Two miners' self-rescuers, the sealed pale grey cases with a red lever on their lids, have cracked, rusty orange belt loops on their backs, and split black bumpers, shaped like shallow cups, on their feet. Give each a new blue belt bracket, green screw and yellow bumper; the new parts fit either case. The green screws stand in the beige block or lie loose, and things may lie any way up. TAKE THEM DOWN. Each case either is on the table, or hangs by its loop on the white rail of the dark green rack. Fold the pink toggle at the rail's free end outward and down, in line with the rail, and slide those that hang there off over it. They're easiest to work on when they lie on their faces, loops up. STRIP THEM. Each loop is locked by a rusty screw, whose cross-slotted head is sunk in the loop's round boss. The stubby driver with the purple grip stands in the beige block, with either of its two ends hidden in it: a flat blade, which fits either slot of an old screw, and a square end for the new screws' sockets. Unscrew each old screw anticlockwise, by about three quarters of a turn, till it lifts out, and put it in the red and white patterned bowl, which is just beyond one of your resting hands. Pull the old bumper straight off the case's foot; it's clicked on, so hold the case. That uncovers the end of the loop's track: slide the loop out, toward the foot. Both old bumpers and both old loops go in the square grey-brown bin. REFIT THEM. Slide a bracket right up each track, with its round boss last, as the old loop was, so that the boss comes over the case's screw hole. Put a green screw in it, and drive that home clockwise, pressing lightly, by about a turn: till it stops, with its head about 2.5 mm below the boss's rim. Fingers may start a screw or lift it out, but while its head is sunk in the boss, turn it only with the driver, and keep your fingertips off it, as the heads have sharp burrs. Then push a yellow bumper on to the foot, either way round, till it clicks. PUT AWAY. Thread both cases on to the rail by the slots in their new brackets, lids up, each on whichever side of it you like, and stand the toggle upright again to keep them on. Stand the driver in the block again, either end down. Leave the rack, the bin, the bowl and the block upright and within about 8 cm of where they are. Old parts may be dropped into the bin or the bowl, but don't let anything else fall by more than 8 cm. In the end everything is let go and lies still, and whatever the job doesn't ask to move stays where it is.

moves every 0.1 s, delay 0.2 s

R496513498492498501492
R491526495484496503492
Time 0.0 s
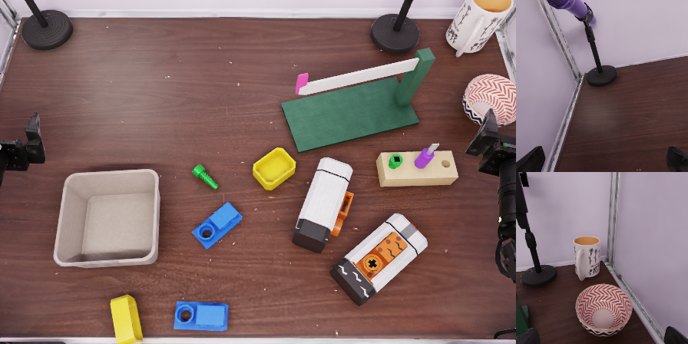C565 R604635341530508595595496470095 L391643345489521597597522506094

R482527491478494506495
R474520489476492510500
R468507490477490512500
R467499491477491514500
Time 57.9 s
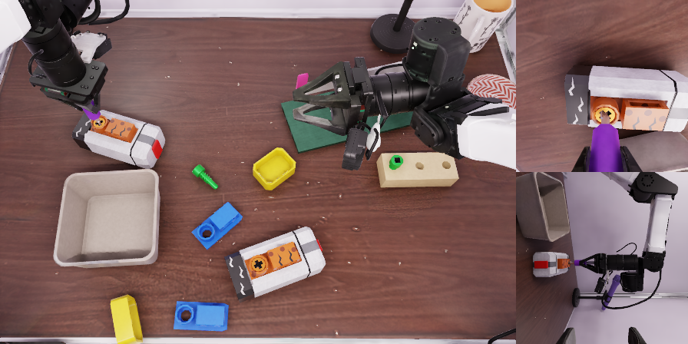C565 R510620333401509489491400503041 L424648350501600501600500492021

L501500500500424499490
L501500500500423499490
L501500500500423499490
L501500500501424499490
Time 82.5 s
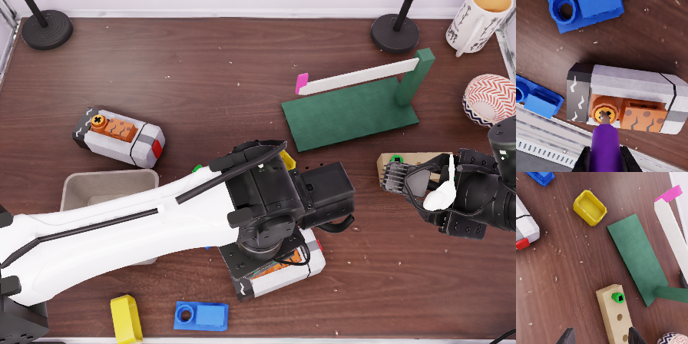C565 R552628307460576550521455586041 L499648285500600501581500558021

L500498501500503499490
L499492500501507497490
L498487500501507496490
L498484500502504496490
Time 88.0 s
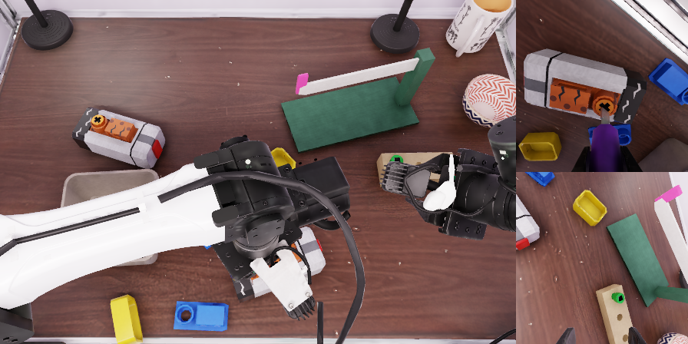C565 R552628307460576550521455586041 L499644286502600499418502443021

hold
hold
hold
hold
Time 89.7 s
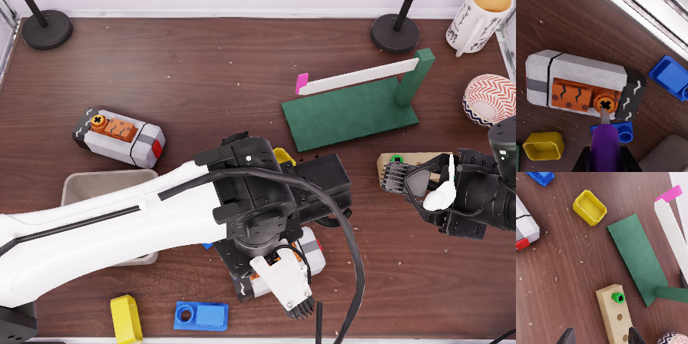C565 R552628307460576550521455586041 L499644287502600499417501445021

L502511499
L502510499499500502490
L502509499
L502510499
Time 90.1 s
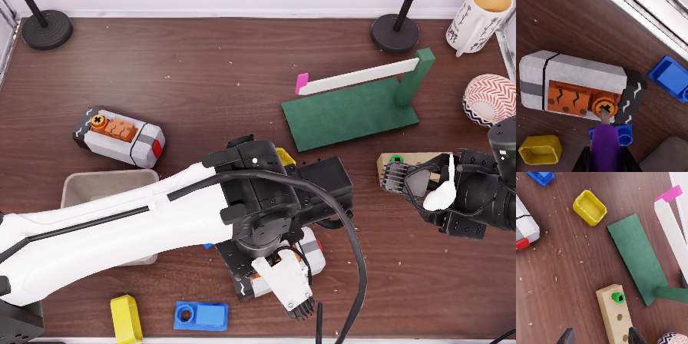C565 R552628307460576550521455586041 L499646287500600498417499445021

L502507499
L501504499
L501503499
L501503498
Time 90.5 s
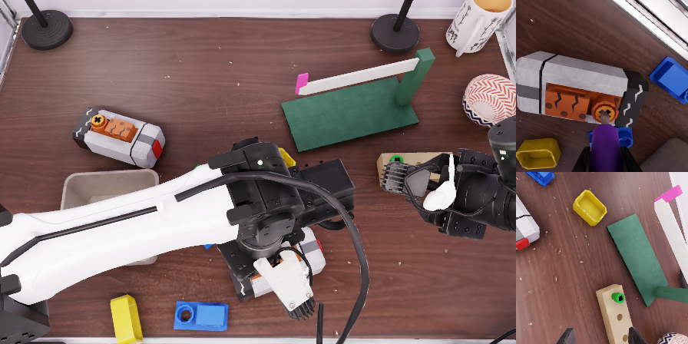C565 R552628307460576550521455586041 L499647287499600498417498445021

L501503498
L501503499
L501503499
L501503499
L501502499
L501502499
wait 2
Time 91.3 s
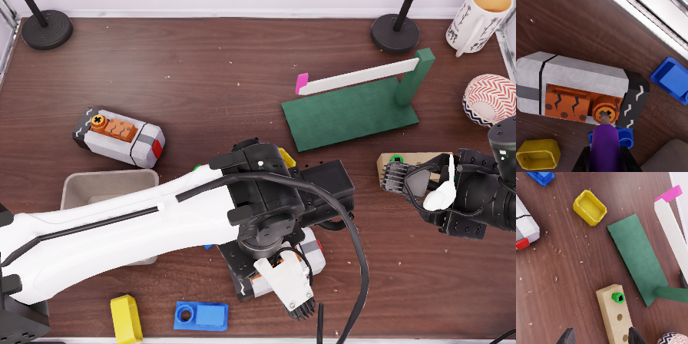C565 R552628307460576550521455586041 L499648287499600498417498445021

L500501499500487501490
L500501499500474501490
L500501499500454501490
L500500499500440501490
L500500500500431501490
L499500500500426501490
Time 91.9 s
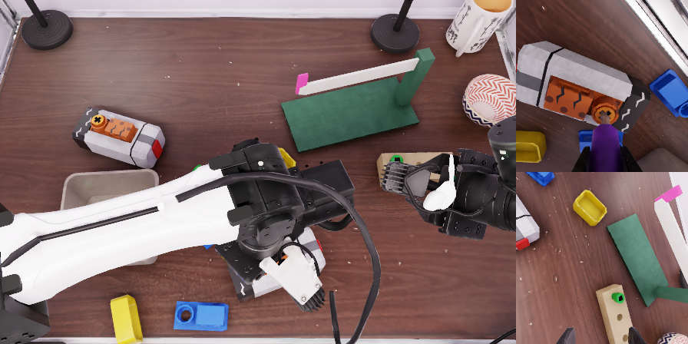C565 R552628307460576550521455586041 L499648286500600497438498421021

L499500500500425501490
L499500500500424501490
L499500500500424501490
L499500500500424501490
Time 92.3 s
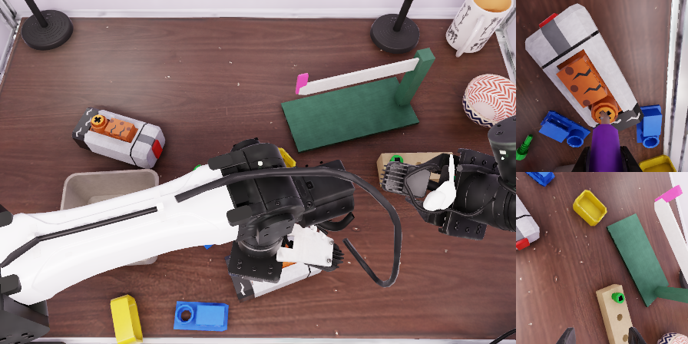C565 R552628307460576550521455586041 L499647286501600498501498400021

L499500499500424501490
L498500499500424501490
L498500499500424501490
L498500499500425501490
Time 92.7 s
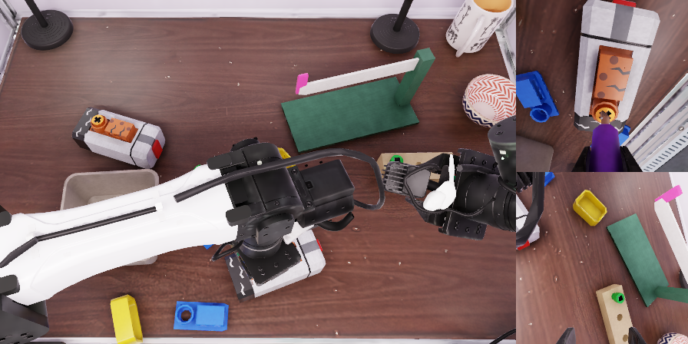C565 R552628307460576550521455586041 L499647286501600499566498425021

L498500499499425501490
L498500499499425501490
L498500499500425501490
L499500499499424501490
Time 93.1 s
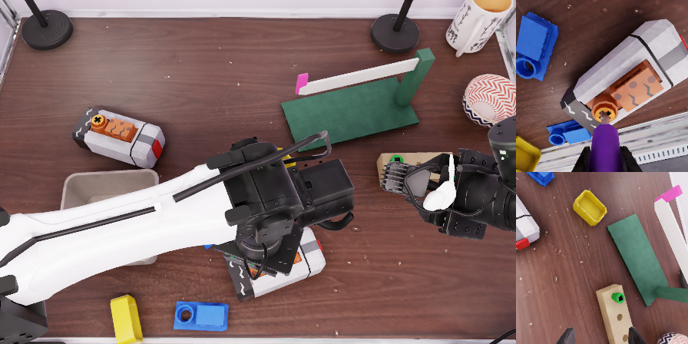C565 R552628307460576550521455586041 L499647285501600500599499484021

L499500499499428501490
L499500499500432501490
L499500499500451501490
L500500500500469500490
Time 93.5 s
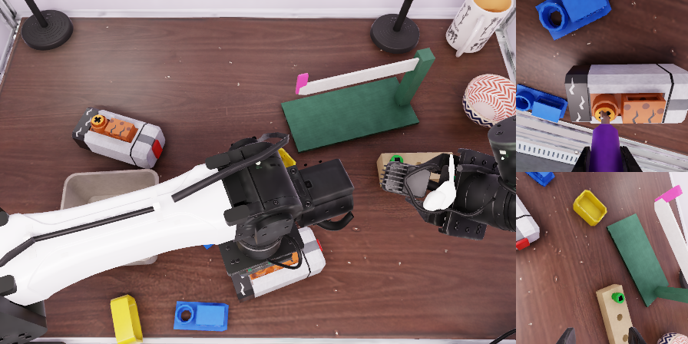C565 R552628307460576550521455586041 L499647285501600501587499549021

L500500500501491500490
L500499500501506500490
L499494499501509499490
L499488499502509497490
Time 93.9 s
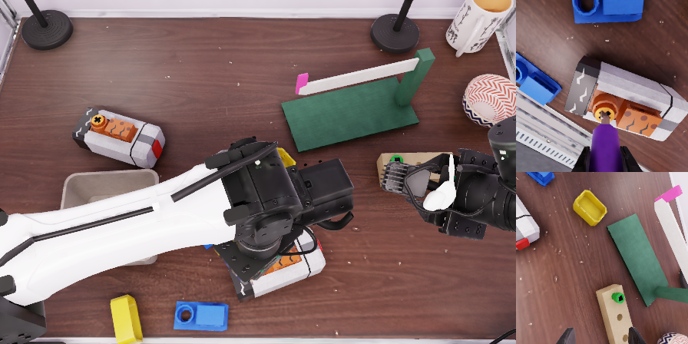C565 R552628307460576550521455586041 L499647285500600501575499567021

L499485499502507496490
L498481499503505496490
L498482499502504496490
L498482499502503496490
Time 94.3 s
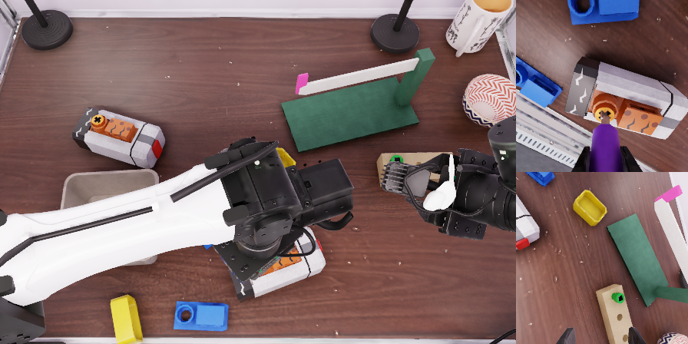C565 R552628307460576550521455586041 L499647285501600501577499563021

L498482499502503496490
L498482499502503496490
L498482499502503496490
L498482499502503496490
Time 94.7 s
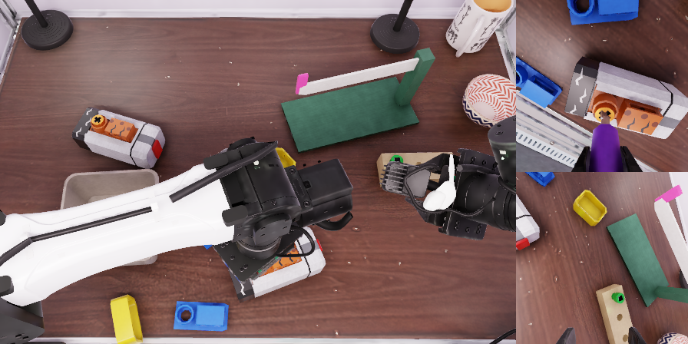C565 R552628307460576550521455586041 L499647285501600501577499563021

L499483499502503496490
L499487500502502497490
L499494500
hold
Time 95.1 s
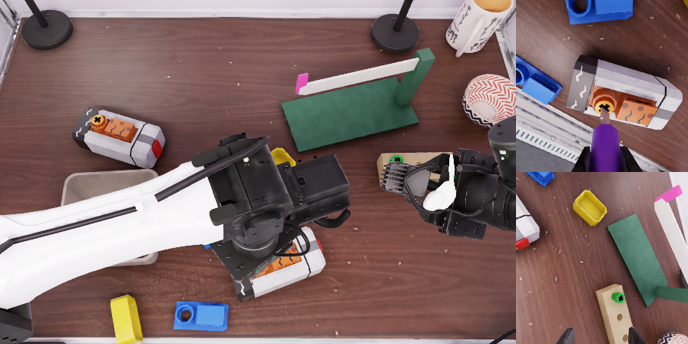C565 R552628307460576550521455586041 L499642285505600502579494562021

L500504500
L499504500
L499504500
L499504500
L500503500
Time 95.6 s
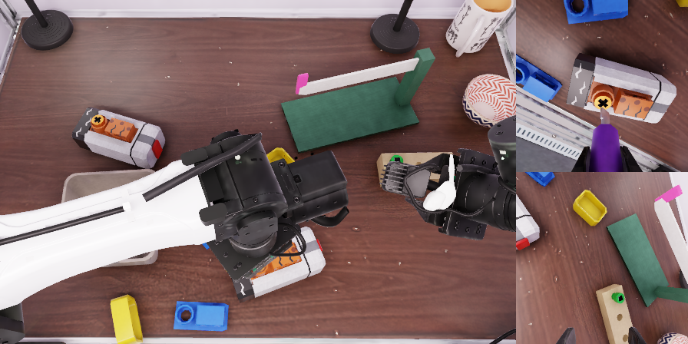C565 R552628307460576550521455586041 L499641284506600502579494561021

L500502500
L500502500
L500502500
L500502500
R491492502500500511500 L502499500500500499490
R481483503499500522500 L503495500500500498490
R473471504499499538500 L509486503501501490490
R469459504499498550500 L516476506501502483490
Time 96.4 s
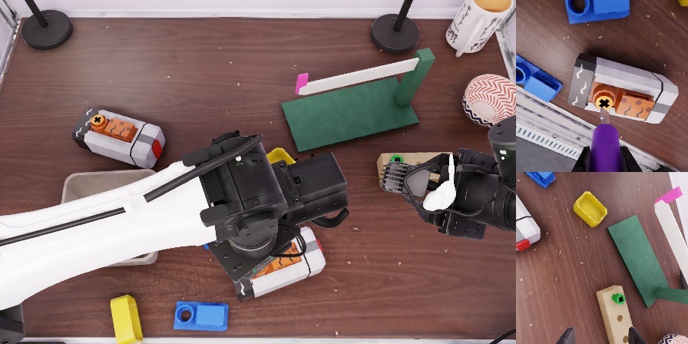C565 R550627307455575549522456587041 L499641284506600502579494561021

R471454504500496555500 L525469513501505471490
R471450502502492555500 L532460520501507460490
R474455501504488549500 L531458526502508455490
R477459500505486544500 L533457531504509452490
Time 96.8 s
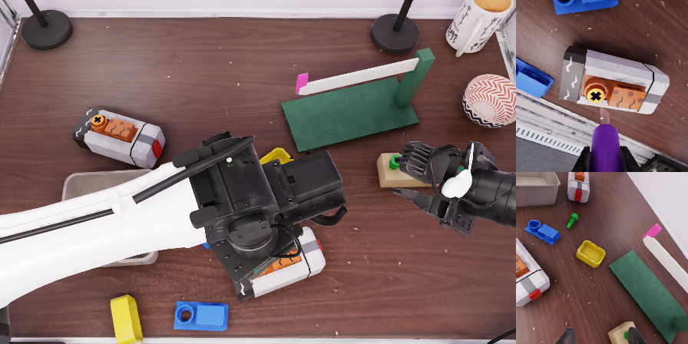C565 R544620309428550549540472587041 L502639284520598501580483558021

R481465499506485537500 L535458530507511451490
R483470498507484532500 L535458528510513451490
R486478497507484527500 L534456528513515451490
R488483496507484524500 L533451528516515450490
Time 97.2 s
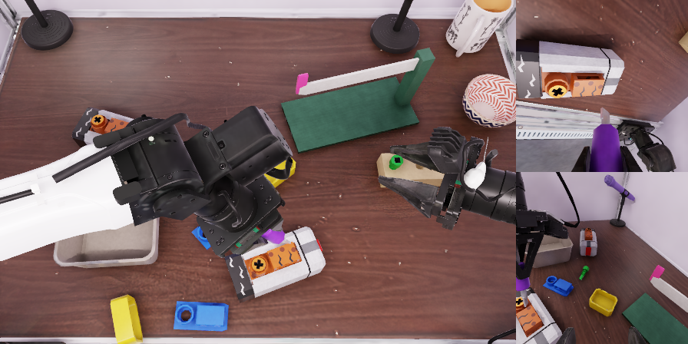C565 R538616310411521540538486591041 L505634292553585500571455554021

R489486494507484521500 L531447528520516451490
R490487493507483519500 L528444527523517451490
R490489493507483516500 L525442525527517452490
R491492493506483514500 L522442523530517452490
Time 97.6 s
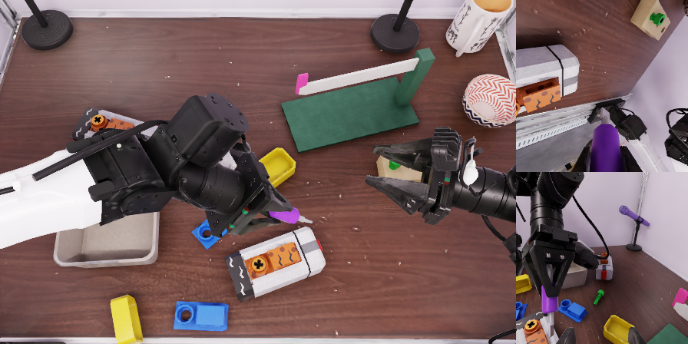C565 R533618310404503527527493596041 L510632299579561500555428542021

R493497495505485511500 L519445522532517455490
R495500497503487508500 L517449521534516458490
R498500500502491506500 L515463521531514465490
R499498504502494504500 L511479519526511472490
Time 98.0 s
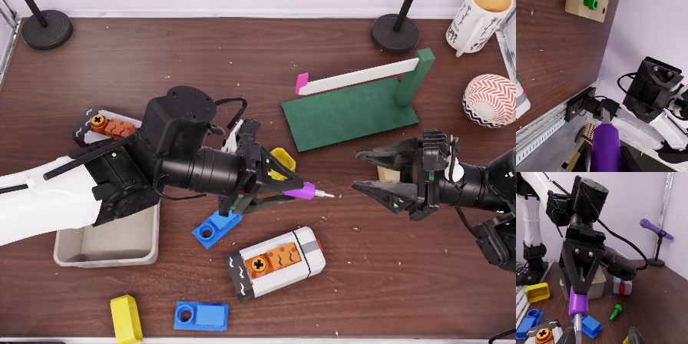C565 R529621309401494511512496599041 L514624306595530499529406519021

R501494507502498503500 L507489515519508481490
R503492509 L504492512513505487490
R503492508 L501489508510504491490
R503493508 L500487506508503492490
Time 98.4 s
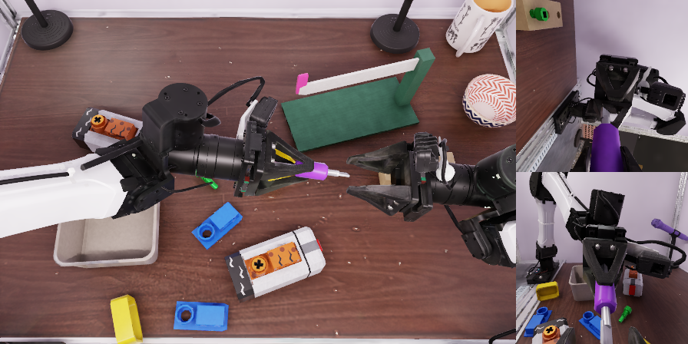C565 R529623309400492506506497600041 L517625311599515496515401504021

R502494507 L500488505507502493490
R502494507 L500489506507502494490
R502495507 L500490506506501494490
R502495507 L499491506506501495490
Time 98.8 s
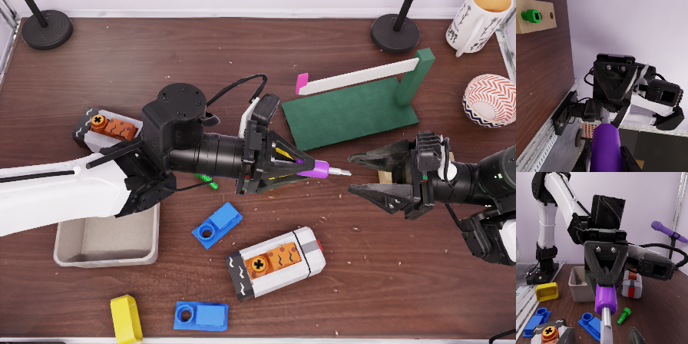C565 R529623309401492506506496600041 L517624311599513495513401501021

R502496506 L500491505505501495490
R501498504 L500492504504501496490
R501499502 L501493502503501497490
L501495501
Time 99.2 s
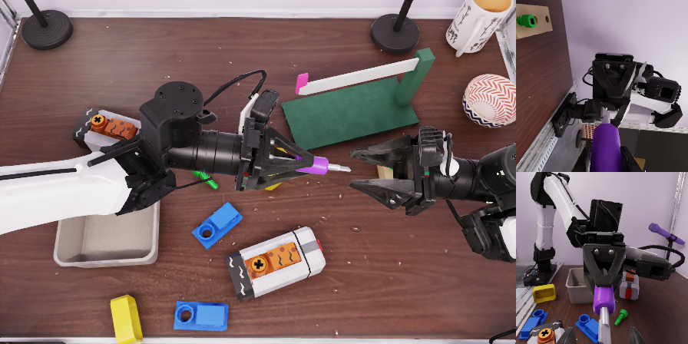C565 R530621310401491507507495600041 L517623312599510495509400498021

L501495501
L501496501
L501497501
L500498501
